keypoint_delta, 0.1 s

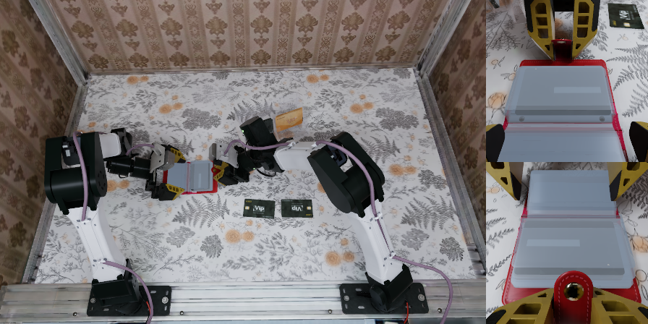R -101 927 504, -83 56 -3, -4 0 100, 21. L -209 917 495, 88 47 4, 5 -1 -100, 93. Camera 947, -3 86 50, 100 3 0

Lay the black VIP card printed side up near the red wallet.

R500500500500500509501500490 L508507503500500495500499504
